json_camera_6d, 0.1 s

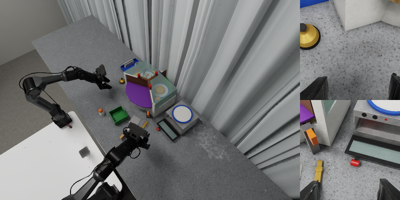R -34 169 911, 44 -25 86, 84 46 -29, 49. L -280 -109 1207, 64 26 72, 33 76 -56, 56. Camera 1065, 0 -54 -84
{"right": {"position": [-0.034, 0.169, 0.911], "rotation": [0.321, -0.852, -0.413, 0.840, 0.458, -0.292], "gripper": 0.049}, "left": {"position": [-0.280, -0.109, 1.207], "rotation": [0.692, -0.598, -0.404, 0.327, 0.758, -0.564], "gripper": 0.056}}

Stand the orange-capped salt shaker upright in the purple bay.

{"right": {"position": [-0.034, 0.169, 0.911], "rotation": [0.321, -0.852, -0.413, 0.839, 0.458, -0.293], "gripper": 0.050}, "left": {"position": [-0.296, -0.082, 1.204], "rotation": [0.705, -0.566, -0.428, 0.325, 0.794, -0.514], "gripper": 0.056}}
